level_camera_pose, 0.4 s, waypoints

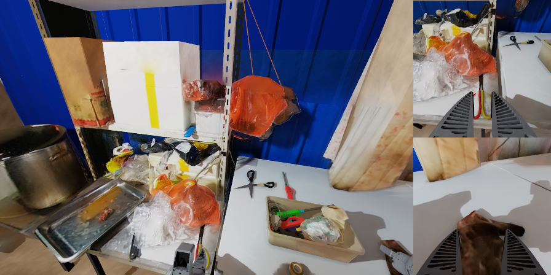R 709 645 346, 55 62 56, 71 -1 -70, 97. L -33 592 333, 12 58 81, 99 -1 -15, 37. Base. Camera 662, 0 44 90, 100 -1 0
R677661336555562556571499430097 L492648333512558581599499485037 B500500500

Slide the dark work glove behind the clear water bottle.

R681661341556561556571500430097 L492648333512558581599500485038
